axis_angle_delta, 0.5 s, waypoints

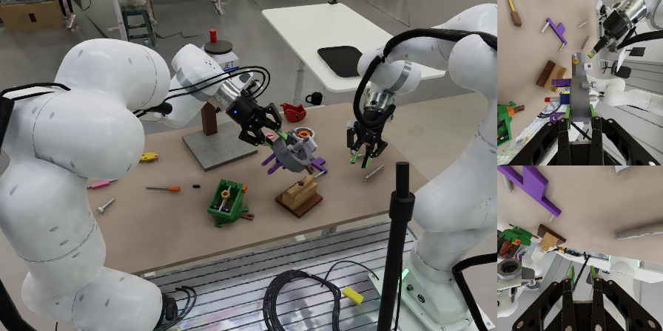R 318 -335 100, -57 53 -63, -38 -85 -37, 37. L 333 -67 229, -43 -65 -63, -20 -61 77, 41. Camera -397 231 834, 72 -21 -66, -28 -96 0

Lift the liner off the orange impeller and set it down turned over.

right position: 0.0 0.0 0.0; gripper: 3.8
left position: -0.4 -2.0 -3.3; rotation: -0.95 0.32 -0.07 27.5; gripper: 0.1
